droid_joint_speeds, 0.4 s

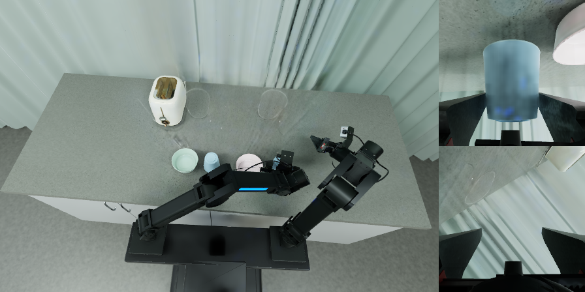R joints -45 100 57 -18 -70 -19, 361 -384 233, 77 54 -33, -25 74 63, 83. L joints -72 147 112 -22 -48 -47, 301 -252 116, 80 -11 -59, 15 99 2, 64. Camera -155 -8 1072, 49 2 -87, 5 -100 0

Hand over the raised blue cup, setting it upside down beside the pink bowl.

[0.00, 0.00, 0.00, 0.00, 0.00, 0.00, 0.00, -0.01, 0.17, -0.07, 0.24, 0.00, -0.01, 0.40]
